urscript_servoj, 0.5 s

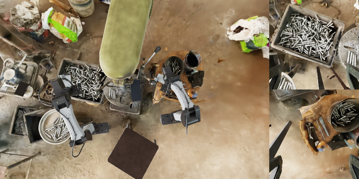R joints 11 82 61 -64 6 -46, 255 -279 836, 12 -9 -99, 83 -53 15, 98. L joints 14 77 98 -83 6 12, 277 360 1033, 49 1 -87, 0 -100 -1, 98. Camera -3 1 2137, 19 -2 -98, -13 -99 0
servoj([0.1962, 1.4275, 1.0716, -1.1175, 0.1131, -0.8102]) # right
rq_move(0) # right
servoj([0.2435, 1.3368, 1.7090, -1.4450, 0.1060, 0.2167]) # left
rq_move(0) # left

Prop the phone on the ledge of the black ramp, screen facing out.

servoj([0.4930, 1.4051, 0.8354, -0.9953, 0.2234, -1.1265]) # right
